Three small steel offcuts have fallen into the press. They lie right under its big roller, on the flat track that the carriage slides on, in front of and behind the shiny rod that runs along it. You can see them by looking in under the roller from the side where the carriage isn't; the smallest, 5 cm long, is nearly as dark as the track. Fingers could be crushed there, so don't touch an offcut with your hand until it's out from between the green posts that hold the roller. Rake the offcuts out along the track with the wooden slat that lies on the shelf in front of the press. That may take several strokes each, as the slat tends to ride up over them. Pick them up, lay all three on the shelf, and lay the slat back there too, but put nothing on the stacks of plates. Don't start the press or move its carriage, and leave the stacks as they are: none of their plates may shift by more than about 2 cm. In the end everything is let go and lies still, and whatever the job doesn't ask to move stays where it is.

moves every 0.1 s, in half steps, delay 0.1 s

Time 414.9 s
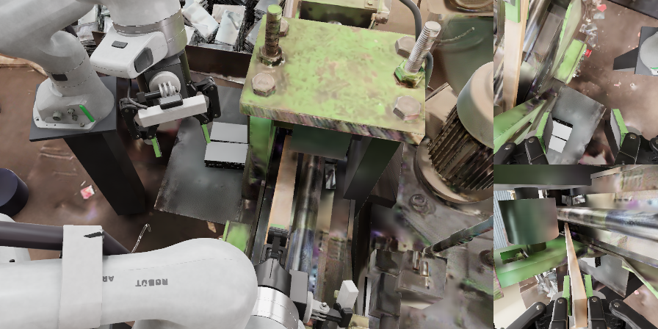C561 R516665310517559579488581442017e392585261 L478649338510594468405500469074e384579442

R498414524469502505490
R499400526464500506490
R502410514466500506490
R501424506472498507490
R500434500474496510490
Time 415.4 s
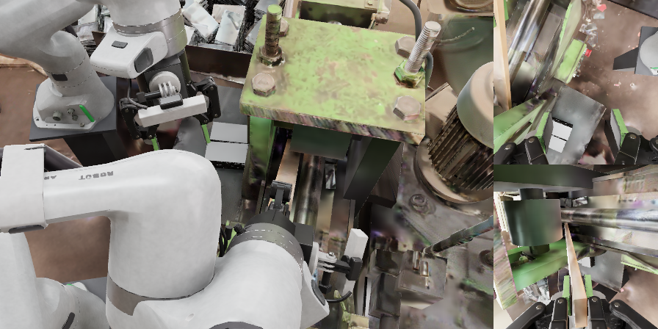C561 R517650317518575564485566427017e387585264 L478649338510594468405500469074e384579442

R500438502474496512490
R500438512471496515490
R502436521467496517490
R504450513471496517490
R506462501475496518490
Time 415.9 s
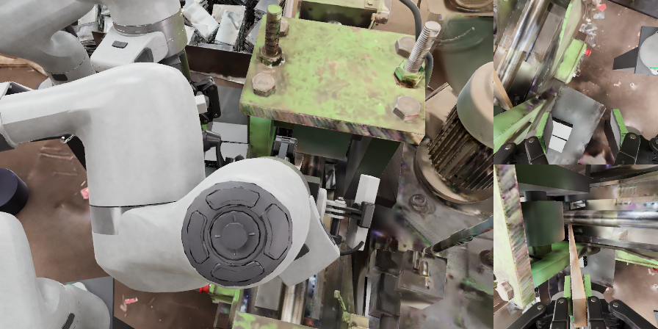C561 R517638322518585549483552416015e387584268 L478649339510594468405500469074e384579442

R501484470483494517490
R496496440489496516490
R485504410493496515490
R478506391496494513490
R477506409496492511490
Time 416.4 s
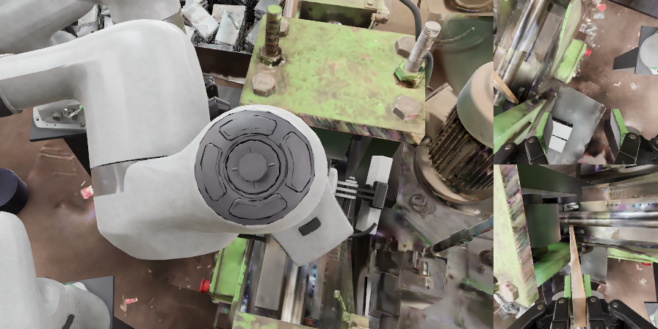C561 R518635317516588544480546414015e389583270 L478649339510594468405500469074e384579442

R470504405496490510490
R464502402496490510490
R458500391497490508490
R453500382499490508490
R457500409499488508490
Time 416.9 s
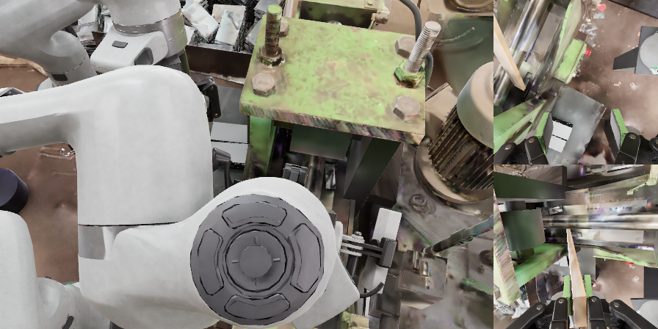C561 R517636301516589543479545413017e387584269 L478649339510594468405500469074e384579442

R455500411499488508490
R455500411499488508490
R455500419499488508490
R457498430501488508490
R460498448501488508490
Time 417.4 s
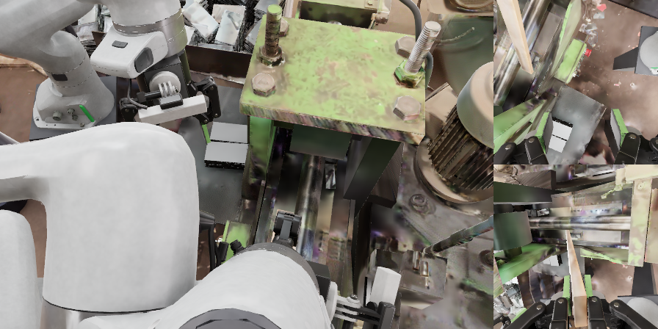C561 R515636288516589542479545413017e384585268 L478649339510594468405500469074e384579442

R464498461501488508490
R465494468513486506490
R465488468526486502490
R463474457538486501490
R460458452547486496490
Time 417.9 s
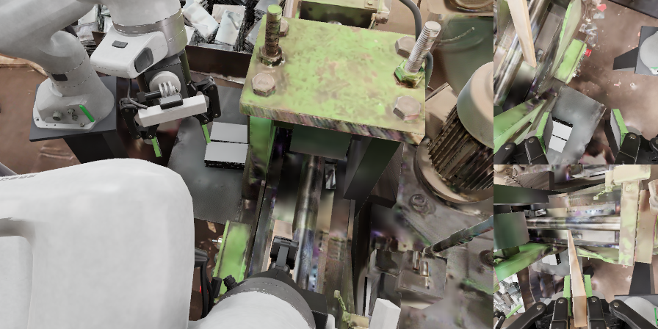C561 R514636282517586547479550416015e384586266 L478649339510594468405500469074e384579442

R457438444552486495486
R457418444556486491487
R467418468546486492487
R475428492534486492487
R483440515523486494490
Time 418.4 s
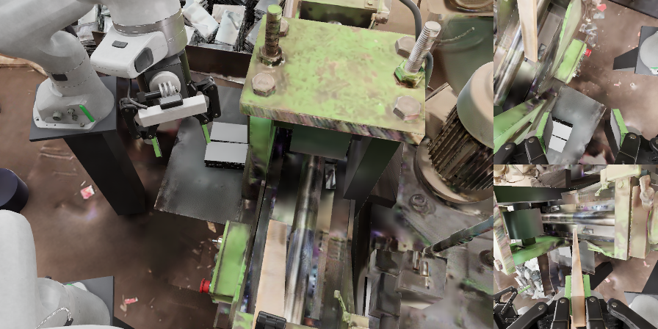C561 R510633268519575563479566428013e383587263 L478649339510594468405500469074e384579442

R485448528519484493490
R483450528519484495490
R482450523519486495490
R483458515517488497490
R484472509513492498490
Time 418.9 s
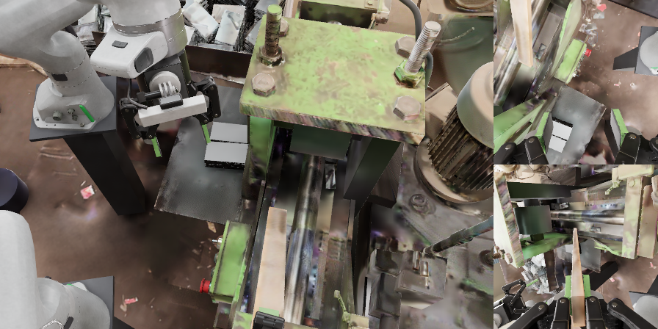C561 R509628271518571568484570431013e384587262 L478649339510594468405500469074e384579442

R489488506508494499490
R493498507
R495502507
R497502506
R500502502
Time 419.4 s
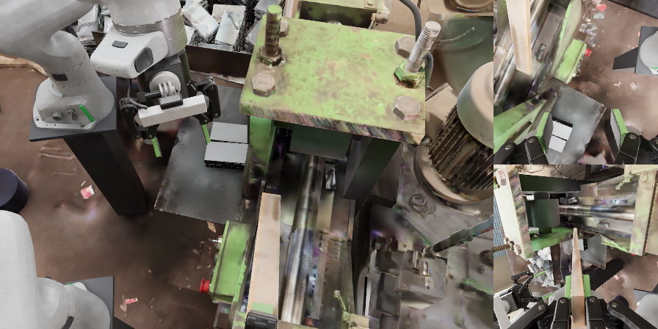C561 R508626272516568571486573433013e384587260 L478649339510594468405500469074e384579442

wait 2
R530506501498502500490
R559510502498504498490
R579514502498506498490
R602518495496508497490
R615522492494508497490
R614522487494508497490
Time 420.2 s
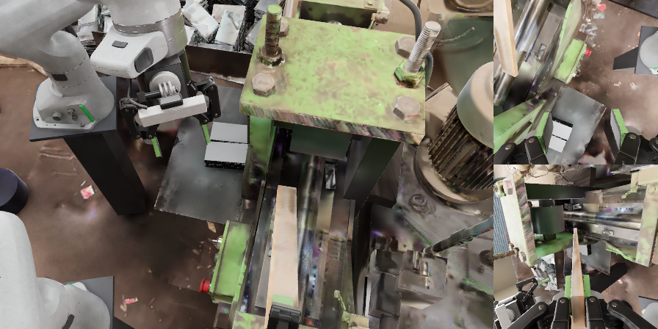C561 R517626274519566572487575435013e390586260 L478649339510594468405500469074e384579442

R610536499494506497490
R602550508494506497490
R589554511494506497490
R567564524496504499490
R549572533
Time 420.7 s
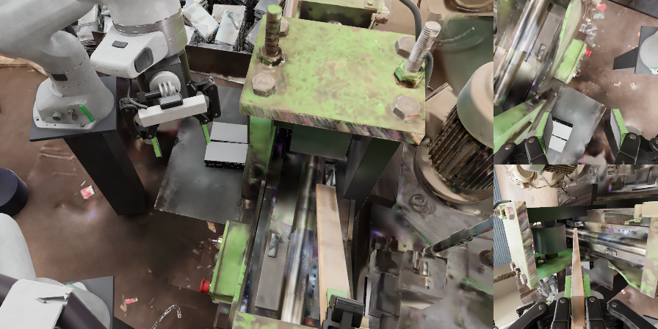C561 R532633278522566572486575436013e402582263 L478649339510594468405500469074e384579442

R534576540498502498490
R528576551501502496490
R526572563503504496490
R522560559
R523554565500502498490
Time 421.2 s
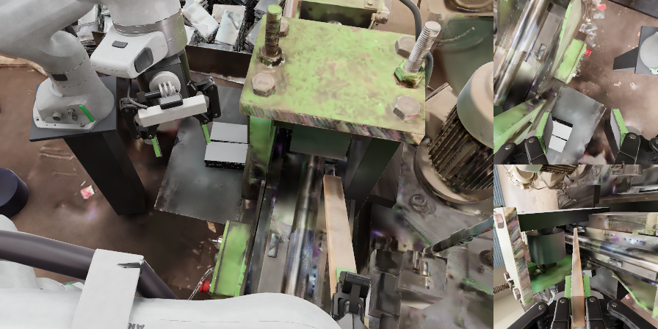C561 R536644289522564574486577438013e406581265 L478649339510594468405500469074e384579442

R524546563
R523540557499502496490
R522536548
R522532538
R521528530
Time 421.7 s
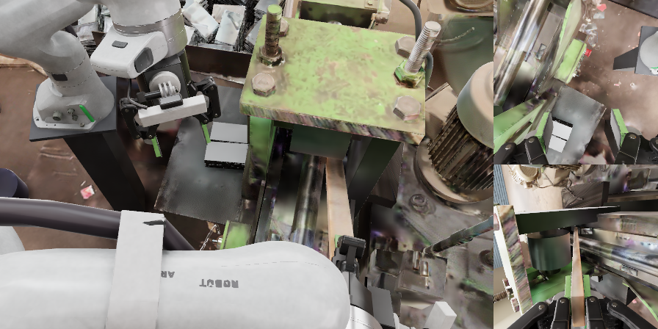C561 R538649301523562575486578440013e407581265 L478649339510594468405500469074e384579442

R521524522
R518522511
R516520503
R515518496
R515524495494504499490
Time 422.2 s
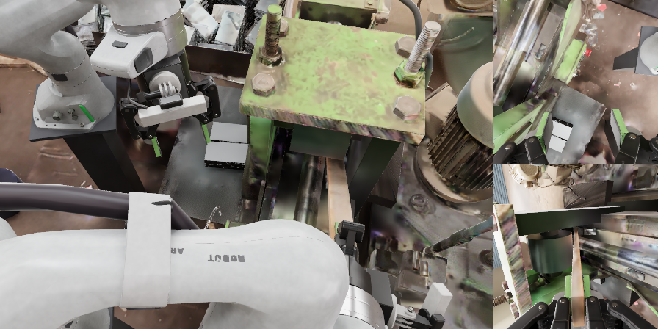C561 R539650305522562575487579439013e408581266 L478649339510594468405500469074e384579442

R515530495494504499490
R515534495494504499490
R515532495494502499490
R515524496486502500490
R516518501480502501490
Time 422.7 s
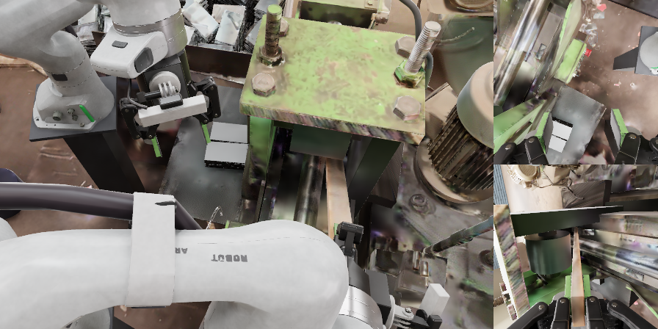C561 R539652305522562575486578439013e408581266 L478649339510594468405500469074e384579442

R516514499480502501490
R513514494481504503490
R513514486485504504490
R512516480487506504490
R510518479487506504490
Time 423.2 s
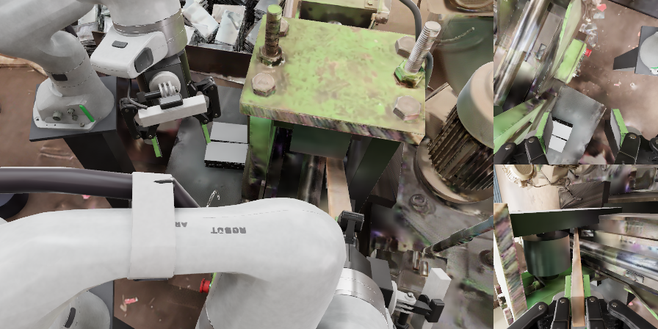C561 R540651307522565573488576436013e408581267 L478649339510594468405500469074e384579442

R510518479487506504490
R509518481489504502490
R509516483492502501490
R509518483492502501490
R507518485494502501490
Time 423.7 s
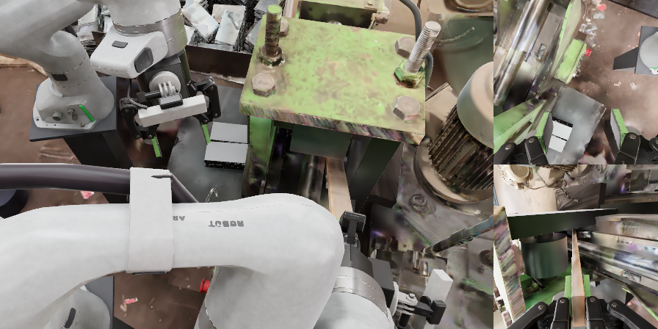C561 R540651306523567570486574434014e408581268 L478649339510594468405500469074e384579442

R506516491
R506514491
R505514493
R505512493
R505510497
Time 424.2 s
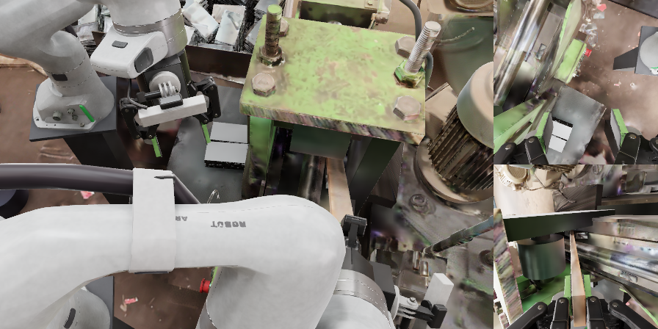C561 R540653305523568569485573433015e409580268 L478649339510594468405500469074e384579442

R502506498
R502504502
R499502504
R499502504
R499502504
R499502504
R499502504
R499502504
R499502504
R499502504
R499502504
R499496506498500498490
R499492508496502497490
R498484510492502499490
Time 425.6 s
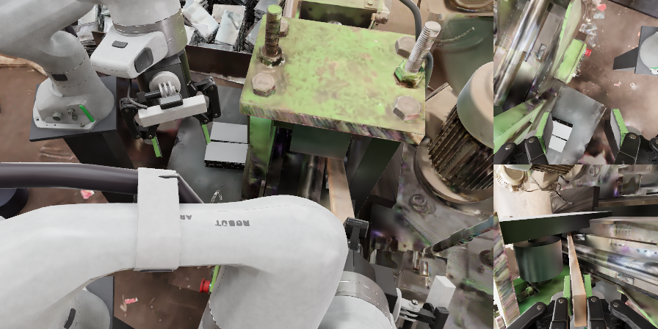C561 R542653304524570568485572432016e409580269 L478649339510594468405500469074e384579442

R494476511492502501490
R491466515487500502490
R491458517485500504490
R490450521483500505490
R490444521481500505490
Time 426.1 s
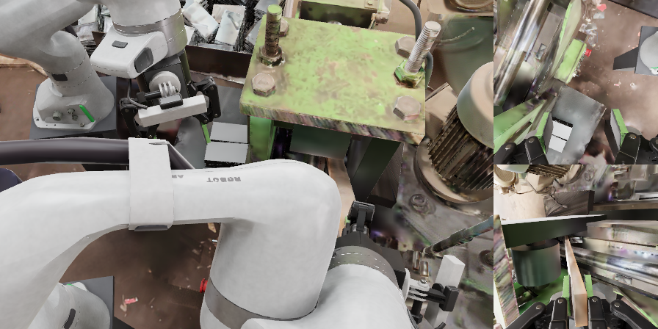C561 R543649308524576560485564425018e409580270 L478649339510594468405500469074e384579442

R489440518479500506490
R488438512479500506490
R486442498480500509490
R486448485482500509490
R481460466486500510490
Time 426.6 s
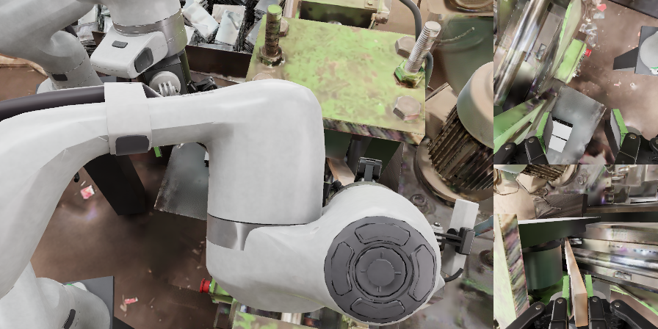C561 R544640313524585548484552416018e409580273 L478649339510594468405500469074e384579442

R477470457490500508490
R475476455494500509490
R471480456499500508490
R470482460501498508490
R468484462501498508490
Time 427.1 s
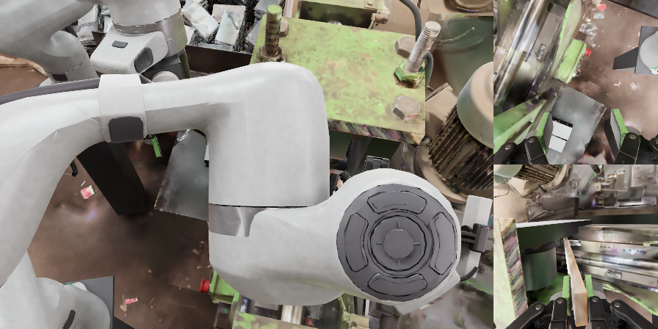C561 R545638309523587543482548414018e410579273 L478649339510594468405500469074e384579442

R468484462501498508490
R466484460501496508490
R466486464501496506490
R467486468503496507490
R466486474503494507490
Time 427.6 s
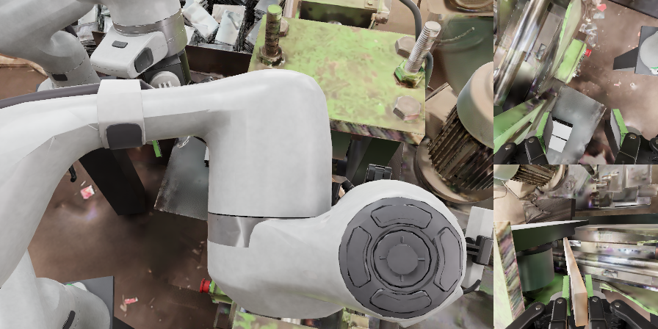C561 R545638306523587543481547414018e409580273 L478649339510594468405500469074e384579442

R465484478503494507490
R465484480503494507490
R465484480503494507490
R466486484503494507490
R469488493503494505490
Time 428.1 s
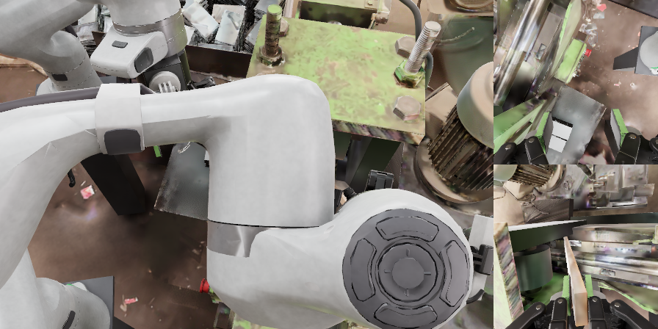C561 R544637303522588542480547414018e409580273 L478649339510594468405500469074e384579442

R471492503504494503490
R476496510504494503490
R482500511
R488502510
R492504509
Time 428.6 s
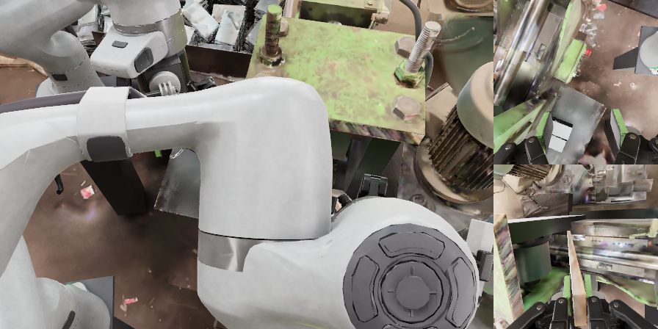C561 R541636302520588544482547414016e408580272 L478649339510594468405500469074e384579442

R494504509
R496504510
R499504508
R501504506
R501504506
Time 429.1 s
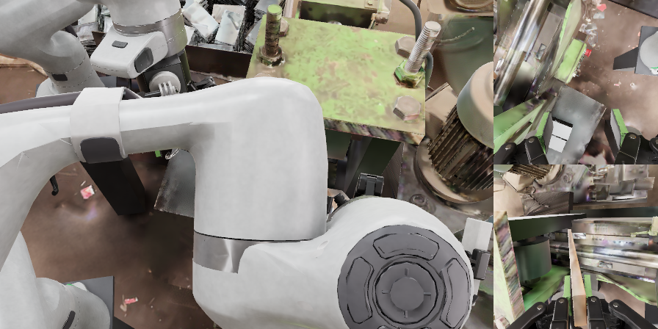C561 R540636303520588544482548414016e407580272 L478649339510594468405500469074e384579442

R501506506
R503506505
R503506505
R503506505
R503506505
R503506505
R503506505
R498506502502504502490
R494506497502508502490
R486506489502512502490
R477506482502516502490
R471506469500516502490
R471504456500516502490
R473500447498514502490
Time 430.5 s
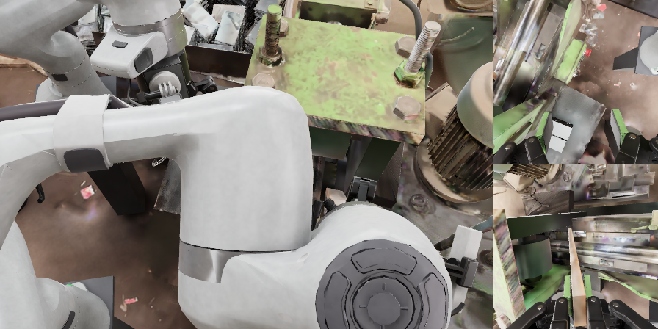C561 R537637302521586546479550416016e404580270 L478649339510594468405500469074e384579442

R480498440496512501490
R484494440494510501490
R491492446494508501490
R493490448492508501490
R495490448492506499490
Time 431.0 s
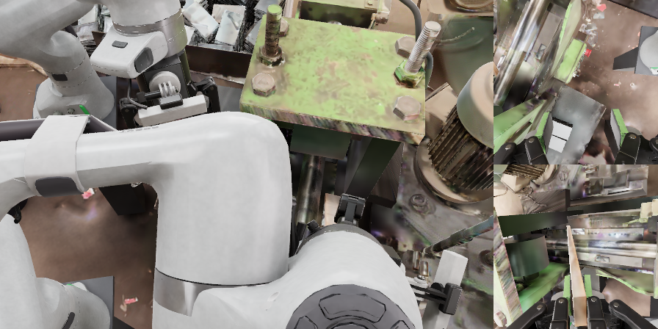C561 R534638297521586546476550417016e400581269 L478649339510594468405500469074e384579442

R495490446492506499490
R495490444492506499490
R496490442492506499490
R499490447492504499490
R500490453492504499490
